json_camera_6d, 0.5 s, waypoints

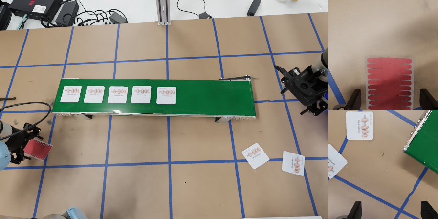R 418 -23 688, 4 41 91, -50 -78 38, 83. L -508 151 833, 6 40 91, 34 -87 36, 79. Camera 811, -5 -40 -91
{"right": {"position": [0.418, -0.023, 0.688], "rotation": [-0.864, 0.473, -0.172, -0.501, -0.779, 0.377], "gripper": 0.083}, "left": {"position": [-0.508, 0.151, 0.833], "rotation": [-0.937, -0.294, 0.188, 0.344, -0.866, 0.362], "gripper": 0.079}}

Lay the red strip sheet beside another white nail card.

{"right": {"position": [0.418, -0.023, 0.688], "rotation": [-0.865, 0.471, -0.171, -0.499, -0.780, 0.377], "gripper": 0.083}, "left": {"position": [-0.508, 0.155, 0.839], "rotation": [-0.939, -0.293, 0.182, 0.341, -0.867, 0.363], "gripper": 0.079}}
